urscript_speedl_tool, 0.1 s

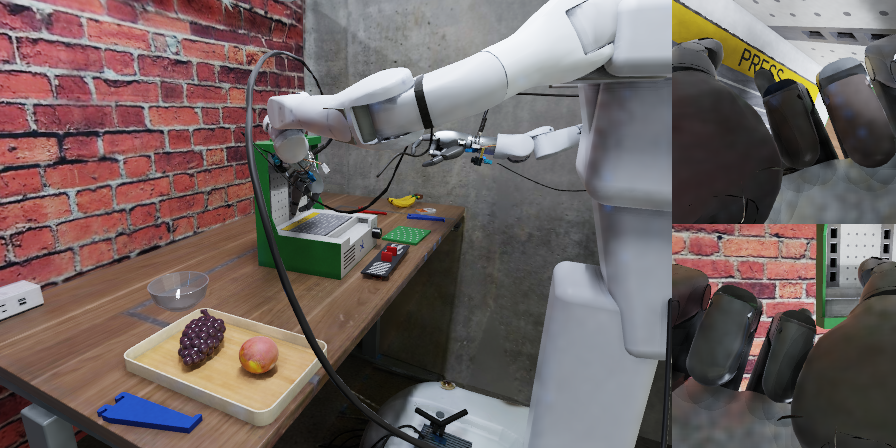R 259 159 1233, -82 55 -16, 47 47 -75, 46, tips -23 -129 249, -21 -186 251, -3 -137 150, 18 -140 143, 34 -152 127. L -109 279 1066, -50 81 30, 41 -8 91, 29, tips -45 147 237, -45 184 237, -19 146 142, 0 150 132, 19 159 122. Camera 418, 0 28 96, 100 0 0

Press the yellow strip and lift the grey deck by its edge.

speedl(in_tool([-0.032, 0.022, 0.108, 0.02, 0.13, -0.26]), a=5) # right
rq_move(133) # right
set_thumb([0.000, 0.000, 0.000]) # right
set_index([0.000, 0.000, 0.000]) # right
set_middle([0.000, 0.000, 0.000]) # right
set_ring([0.000, 0.000, 0.000]) # right
set_little([0.000, 0.000, 0.000]) # right
speedl(in_tool([-0.008, -0.002, 0.054, 0.00, 0.00, 0.00]), a=5) # left
rq_move(180) # left
set_thumb([0.000, 0.000, 0.000]) # left
set_index([0.000, 0.000, 0.000]) # left
set_middle([0.000, 0.000, 0.000]) # left
set_ring([0.000, 0.000, 0.000]) # left
set_little([0.000, 0.000, 0.000]) # left
